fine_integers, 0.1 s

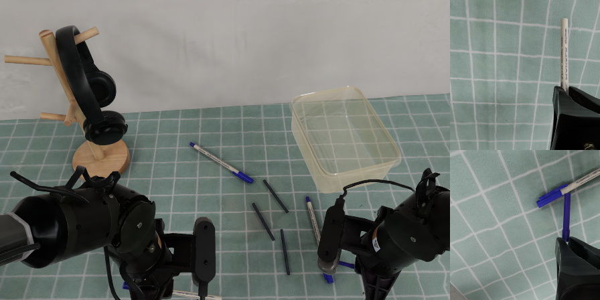R 231 -160 60, 10 1 -99, 93 -35 9, 6. L 198 145 86, -5 -6 -100, -100 0 5, 8. Camera 35 38 641, 60 2 -80, -1 -100 -4
23055,-15973,5960,25377,17556,1335,576,19766,14520,8571,21632,-21626,102,771

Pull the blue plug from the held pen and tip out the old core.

23251,-17974,4170,27093,16850,1766,0,19775,14105,8883,22718,-22580,-1498,0
